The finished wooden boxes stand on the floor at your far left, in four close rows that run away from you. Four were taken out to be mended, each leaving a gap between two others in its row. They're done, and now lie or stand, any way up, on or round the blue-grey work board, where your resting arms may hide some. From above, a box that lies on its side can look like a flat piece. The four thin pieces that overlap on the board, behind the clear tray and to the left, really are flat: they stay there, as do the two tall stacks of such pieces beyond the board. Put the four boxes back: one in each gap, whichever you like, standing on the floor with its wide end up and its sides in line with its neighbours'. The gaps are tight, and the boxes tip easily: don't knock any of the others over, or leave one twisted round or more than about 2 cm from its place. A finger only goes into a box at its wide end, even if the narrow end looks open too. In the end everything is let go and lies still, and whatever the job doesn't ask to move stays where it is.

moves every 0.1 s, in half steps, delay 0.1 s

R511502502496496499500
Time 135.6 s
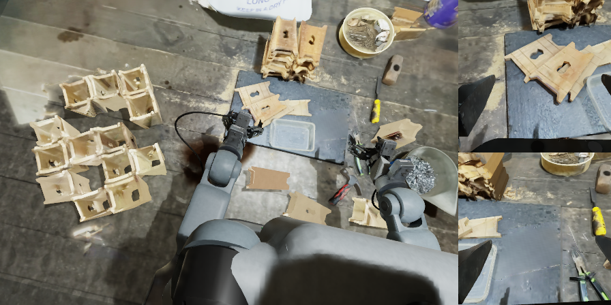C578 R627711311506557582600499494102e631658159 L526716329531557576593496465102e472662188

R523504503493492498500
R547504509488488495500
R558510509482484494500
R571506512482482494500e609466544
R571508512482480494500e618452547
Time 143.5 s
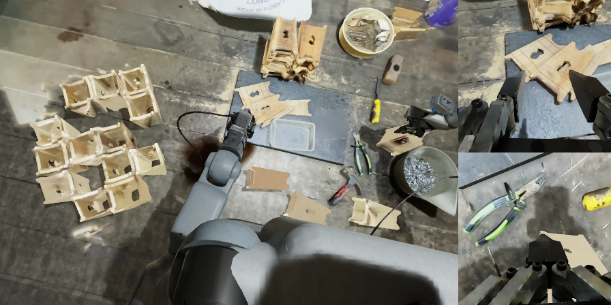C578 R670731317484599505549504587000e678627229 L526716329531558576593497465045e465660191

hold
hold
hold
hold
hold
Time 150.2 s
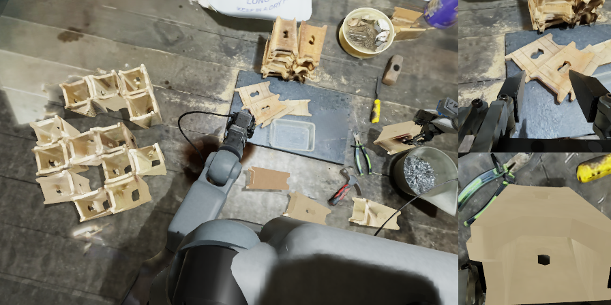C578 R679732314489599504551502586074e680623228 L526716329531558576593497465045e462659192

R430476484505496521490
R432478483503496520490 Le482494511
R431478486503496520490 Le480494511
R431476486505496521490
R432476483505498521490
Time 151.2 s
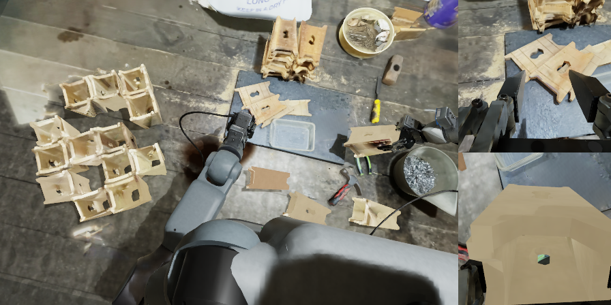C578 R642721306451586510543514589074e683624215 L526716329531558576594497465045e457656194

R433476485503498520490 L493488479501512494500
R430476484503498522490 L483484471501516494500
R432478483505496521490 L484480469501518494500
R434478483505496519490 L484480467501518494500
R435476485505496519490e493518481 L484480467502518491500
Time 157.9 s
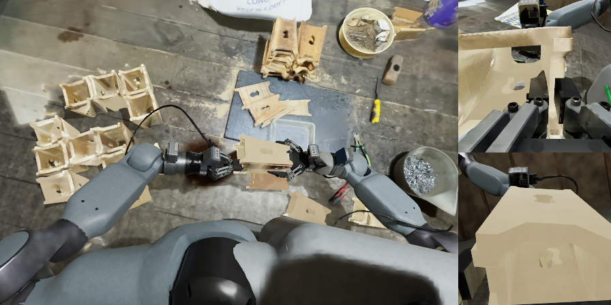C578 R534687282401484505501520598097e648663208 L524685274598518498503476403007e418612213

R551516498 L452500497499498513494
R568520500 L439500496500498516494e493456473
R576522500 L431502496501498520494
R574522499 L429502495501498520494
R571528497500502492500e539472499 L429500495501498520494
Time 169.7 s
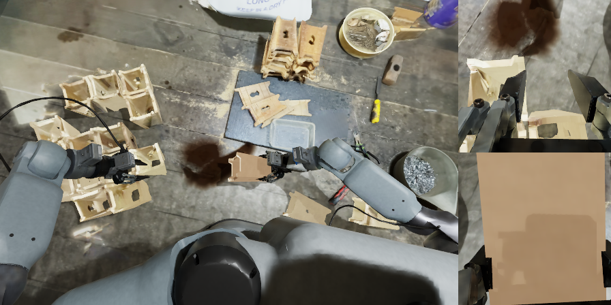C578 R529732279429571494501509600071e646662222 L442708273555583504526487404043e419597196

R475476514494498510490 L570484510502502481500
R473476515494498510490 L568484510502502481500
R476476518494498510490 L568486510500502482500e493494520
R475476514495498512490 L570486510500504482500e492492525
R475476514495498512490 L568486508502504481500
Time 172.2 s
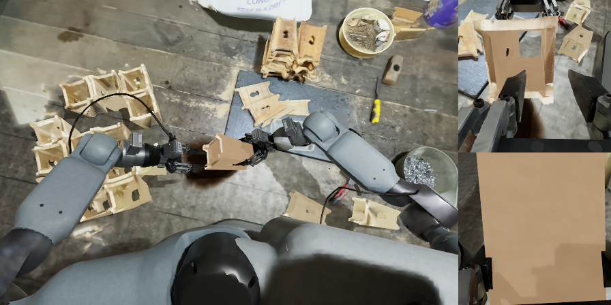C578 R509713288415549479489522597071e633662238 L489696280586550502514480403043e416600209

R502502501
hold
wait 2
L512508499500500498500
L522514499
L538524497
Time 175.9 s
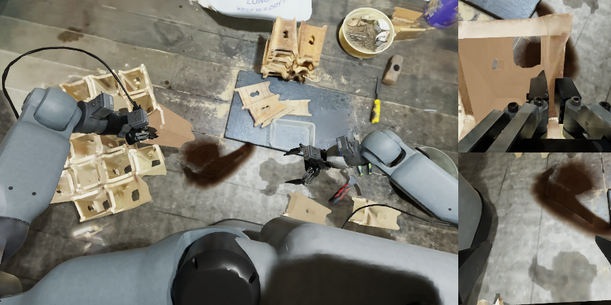C578 R555715275428569489507522597101e669644217 L451692301556583505526488404007e415596214

R551534455501506485500 L434492532500498518494e496480526
R553534454500506484500 L434492534501498520494e496480528
R551532455500506484500 L434496532499498521494
R551530455499508486500 L436496532498496519494
R551532455499506486500 L434496532500496518494
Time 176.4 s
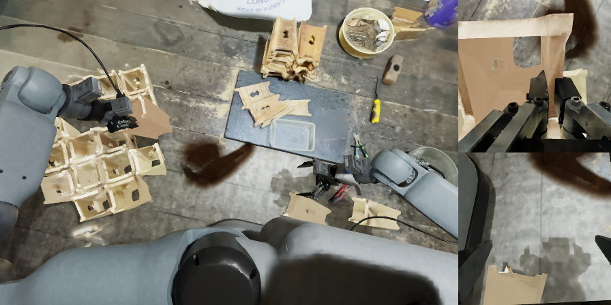C578 R567722266436577494515520597101e675638208 L436691307542591505528492404007e414593219

R553532454500506484500 L434496532500498518494
R551532457500506484500 L434498532500498518494
R550532453499506486500 L434500532500498518494
R553532454499508486500 L432502533500496518494
R555532454498508484500 L434502532498496519494
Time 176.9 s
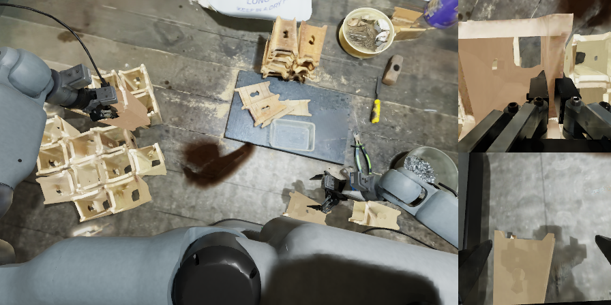C578 R581730255448585498525517595101e680631198 L417692316525597506531498405007e414592227

R553532454500506484500 L434502532499498521494
R551530455501506485500 L434504534500498518494
R547528456499504486500 L442504531500498516494
R534520469498502490500e509478494 L457502519499498513494
R525516477498504492500 L466502514500498510494
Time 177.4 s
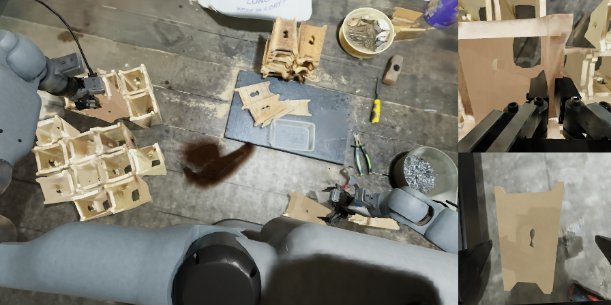C578 R591737246458591500531514594101e683625192 L403693323510599505532502405007e415590235

R528516481500504492500 L468504514500498508494
R525514477501502494500 L470504511500498508494
R522512480499502494500 L476502510500498508494
R517510486 L480500509
R510508491 L489500507
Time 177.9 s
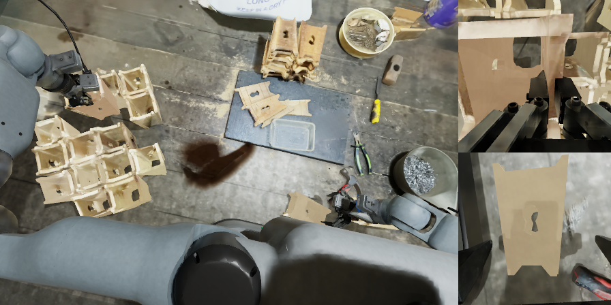C578 R596739243462592501534513593101e684622191 L397693325504600506533504406007e415590238

R512508491501500496500 L489500505501500504494
R514508490 L489502505
R515508486499502496500 L487502507499500504494
R516508488 L485502508
R512508489499500496500 L489500507499500504494
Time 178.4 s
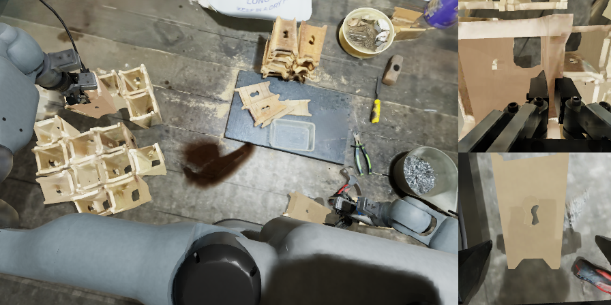C578 R598741241464593502535512593101e684621190 L394694327501600506533505406007e415589240

R509506494 L492500502
R505504495e504494507
R503502497
R506502499
R504502499
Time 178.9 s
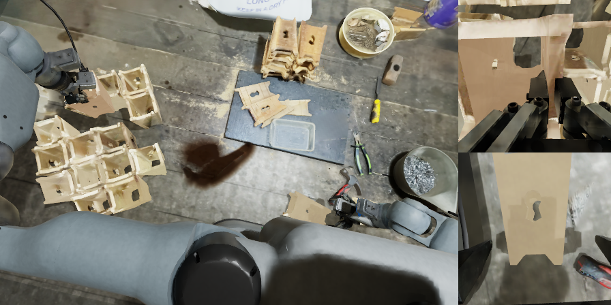C578 R599741240465594502535511593101e684620191 L393694327500600505533505406007e416589241

R504502499
hold
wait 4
R495500497505502497500 L500510502
R490502494511502493500 L502522501
R479502482511502493500 L503542495
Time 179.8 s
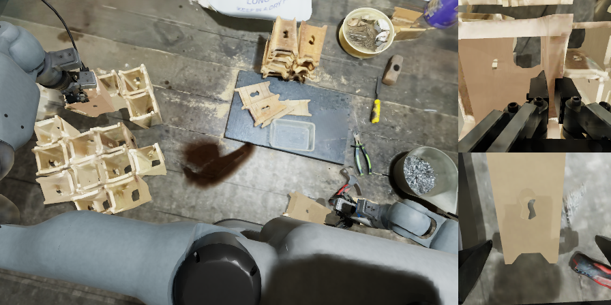C578 R599742241468595506536506593101e684621190 L393696328499600506533506406007e416589243

R477502483512502491500 L501556494
R472506484512502491500 L498564492
R470512485513502493500 L498566492
R472520488511502495500 L498568490
R477526489507502496500 L496568491
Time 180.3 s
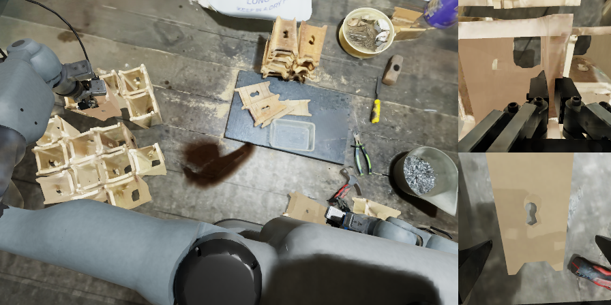C578 R595744239476595518538492592101e682624187 L394709329500600506533506406007e418589249

R485530496 L496568491
R487532499 L493568489
R491534504 L493566489
R491532506 L491564490e527510559
R495520503 L491540490e521500546
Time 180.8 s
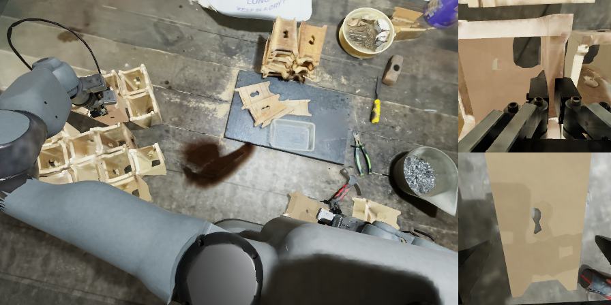C578 R592751239477595521539489592101e678631187 L395726329501600506533506406007e422592260

R495518503 L485530489
R491520504e494516516 L489534497
R491520504e494516516 L497536495
R493520506 L494530493
R493520504 L493522496e520508532
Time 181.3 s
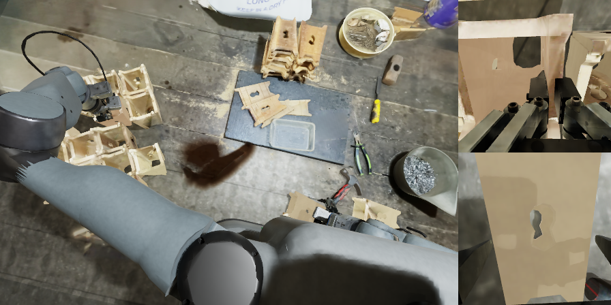C578 R591756240478595521539489592101e676635189 L394735328500600505533505406007e427594269

R493518504 L497518497e523504534
R494514501 L491512496
R494512501 L490512494
R494512501 L495512495
R493514504 L497512497
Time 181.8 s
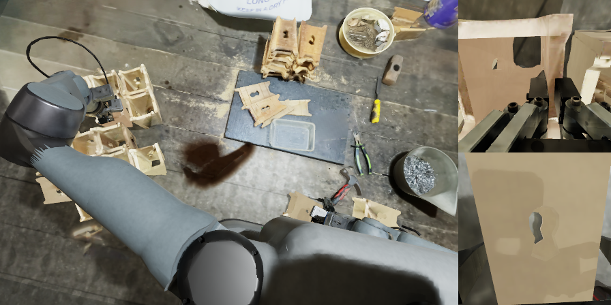C578 R590761241478595521539489592101e675638190 L393740327499600505533505406007e430597275

R493512504 L498510500e518506522
R494506501500500500460 L498506500500500498514e515502519
R496502499500500500460 L493500496498502500511
R496500499500500500460 L492498494500500500508
R496500499500500500460 L499500494
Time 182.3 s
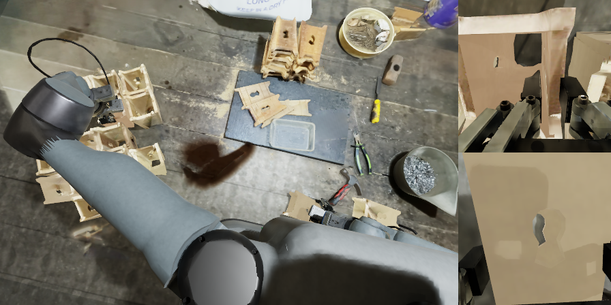C578 R589762241478595521539489592084e674639190 L394741328500600506532505406016e432598277

R498500500500500500460 L497500495
R498500499500500500460 L499500494
L499500494
L499500496
hold
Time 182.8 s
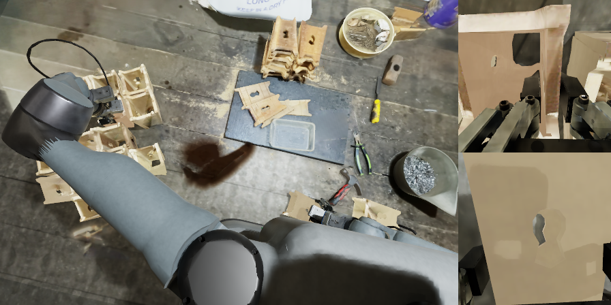C578 R589762241478595521539489592084e674639190 L393741328501600506533505406016e432597276

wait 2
R500486500 L500486498
R500474500 L500474498
R493454506 L502454500
R486442510501498504490 L506440499
R470440520502496510490 L516432498
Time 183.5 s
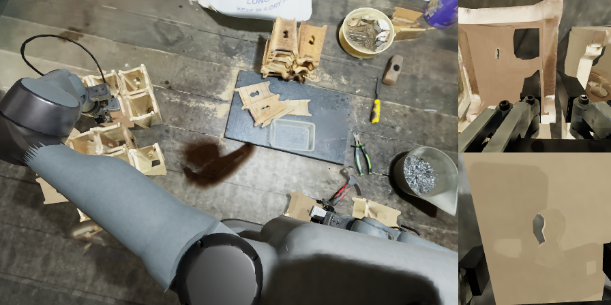C578 R589757241478595520538490592084e675637190 L392734327500600505532505406016e429592273

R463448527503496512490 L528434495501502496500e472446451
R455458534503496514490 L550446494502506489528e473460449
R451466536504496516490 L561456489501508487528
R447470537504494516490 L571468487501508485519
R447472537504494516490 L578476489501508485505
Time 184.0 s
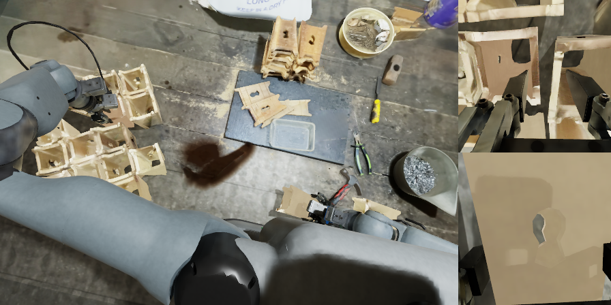C578 R577746247466592520535493593081e676637193 L402720323506600505528503404042e421583258

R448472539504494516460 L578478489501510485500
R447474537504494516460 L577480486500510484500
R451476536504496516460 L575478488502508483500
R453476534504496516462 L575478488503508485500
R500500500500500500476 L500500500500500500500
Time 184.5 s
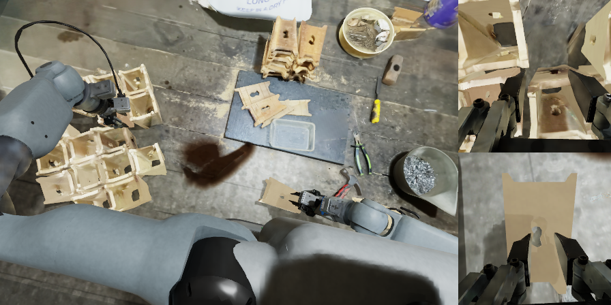C578 R563739255452585521531495595007e674640197 L419715317518598502521498402043e416588244

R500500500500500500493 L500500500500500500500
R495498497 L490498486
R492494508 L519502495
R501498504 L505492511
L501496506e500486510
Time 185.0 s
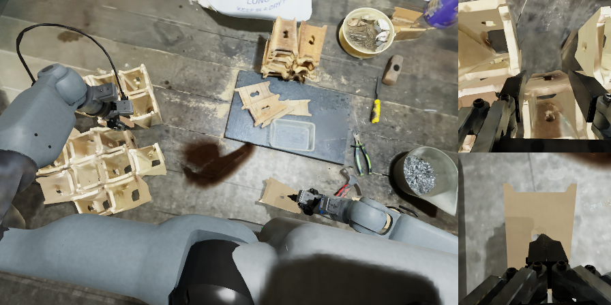C578 R563739255452585520531495595000e673641197 L419715317518598502521498402043e415593240

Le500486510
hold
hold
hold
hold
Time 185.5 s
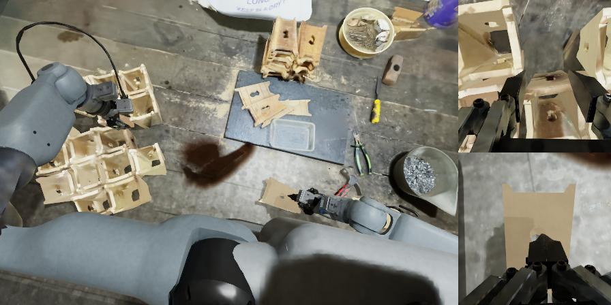C578 R563739255452585520531495595000e673641198 L419715317518598502521498402043e415591240

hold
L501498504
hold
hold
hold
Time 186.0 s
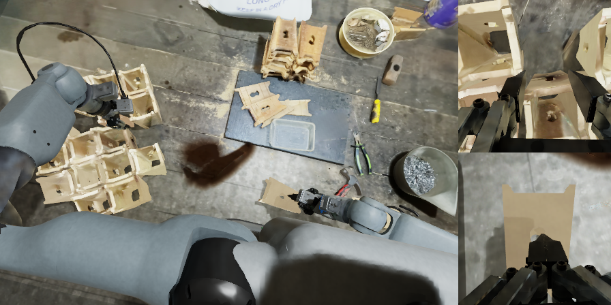C578 R563739255452585521531495595000e673641200 L419715317518598502521498402043e416591241

hold
R500502500497500495540
R500504500493502487540
R492502502489504478540
R490504500485504473540
R517514502485498454540e442388854
R549528498482498441540e392380835
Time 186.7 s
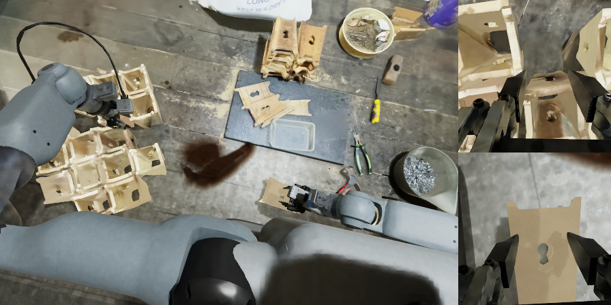C578 R556738256458589515536501593060e670638223 L419715317518598502521498402043e416591241

R564532503480496435534e356382790
R570530510482498434521e334388742
R559520521489498445509e354410671
R539512524494498460500e384438606
R515506521500496484500
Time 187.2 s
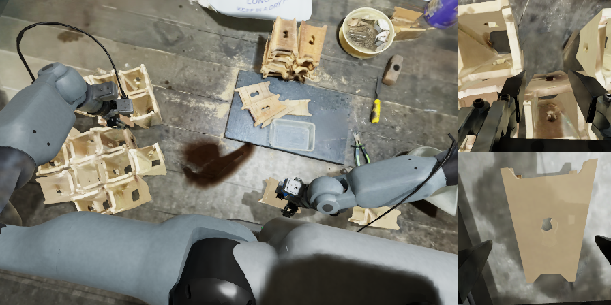C578 R561742254493600499537503593101e646621271 L419715317518598502521498402043e416591241

R506504507
R502502501
hold
hold
R500514500
R502526500
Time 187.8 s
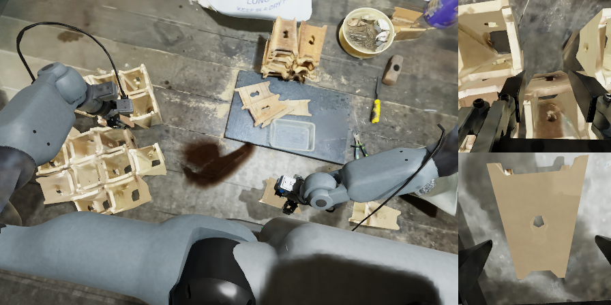C578 R562743256497600499536502593101e639618276 L419715317518598502521498402043e416591241

R501546496e463506515
R499562494e452512516
R502562501
R504556501
R500544500
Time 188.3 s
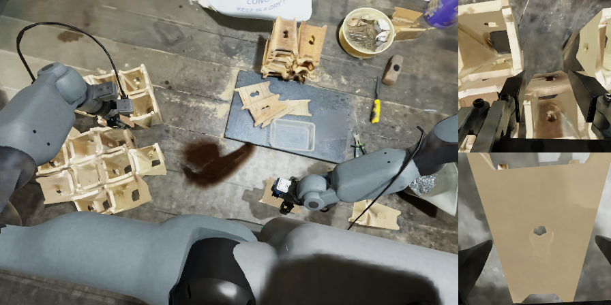C578 R562755255497600499536502593101e633621278 L419715317518598502521498402043e416591241

R500524500
R498520500
R496522499e484510502
R497524497e484510500
R500520500
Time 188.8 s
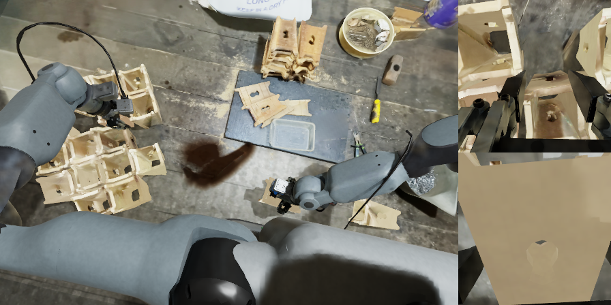C578 R562761255497600499536502593101e630625277 L419715317518598502521498402043e416591241

R500514500
R500512498
R497514497
R497516497
R498512499
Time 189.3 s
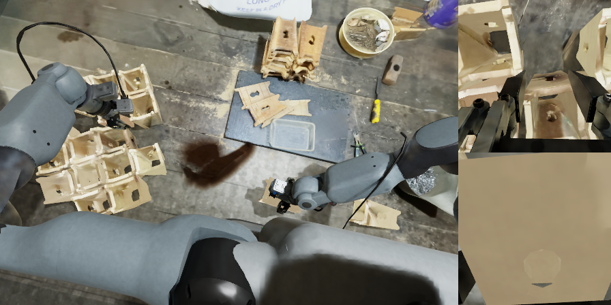C578 R562765255497600499536502593101e628627277 L419715317518598502521498402043e416591241

R500506500502502500460
R498502499500500500460
R497502497500500500460
R500502498500500500460
R500502498500500500460
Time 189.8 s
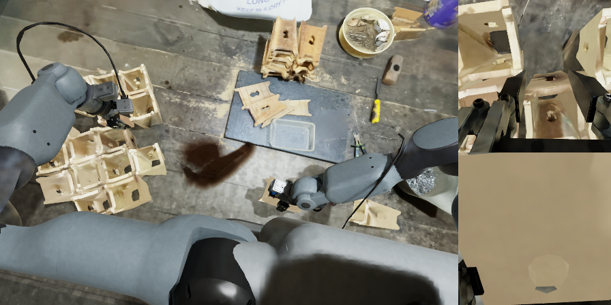C578 R562766256497600500537501593082e628628276 L419715317518598502521498402043e416591241

R500500498500500500460
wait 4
R500488498 L512498499498502500500
R500474498 L524494496496502499500
R493452504499500504490 L546488493493504498500
R486436510499500506490 L560484492491506496500
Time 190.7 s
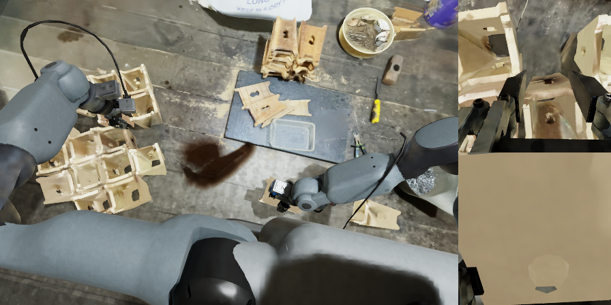C578 R561762255497600500537501593082e629625277 L423714316519598499520495402043e416590242

R471434517499498513490 L571480495493508496500
R458440521498496519490 L570482491491508496500e505482519
R452448530497498523490 L571482489491506496500
R448454533497498523490 L570480491489508498500
R447458537497498523490 L571482489489508497500e512464540
